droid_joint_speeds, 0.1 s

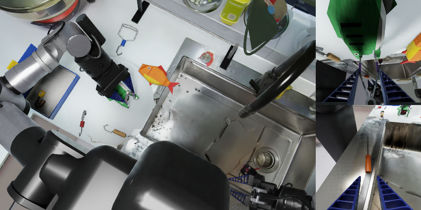R joints -17 -90 54 -100 32 -63 -41, 151 -235 225, -23 84 -49, 97 26 0, 36. L joints -12 65 -6 -108 103 87 -10, 259 219 262, -13 -57 -81, 97 -23 0, 44. Camera 116 23 1203, 17 9 -98, 47 -88 0

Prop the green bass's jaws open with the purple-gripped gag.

[0.00, 0.00, 0.00, 0.00, 0.00, 0.00, 0.00, 0.65, -0.23, -0.07, -0.15, 0.16, -0.02, 0.09, 0.07, 0.58]
